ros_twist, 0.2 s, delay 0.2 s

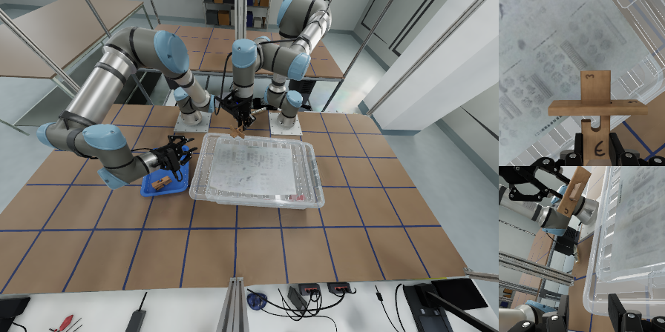R 455 -214 288, -73 59 -34, 52 17 -84, 42. L 362 15 319, 0 0 -100, -66 -75 0, 28. Camera 870 7 819, -49 7 -87, 2 100 6

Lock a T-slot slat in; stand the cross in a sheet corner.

right_twist: {linear: {x: 0.088, y: -0.232, z: -0.110}, angular: {x: -0.25, y: -1.22, z: 0.53}}
right_gripper: {position: 0.043}
left_twist: {linear: {x: 0.000, y: 0.000, z: 0.000}, angular: {x: 0.00, y: 0.00, z: 0.00}}
left_gripper: {position: 0.000}
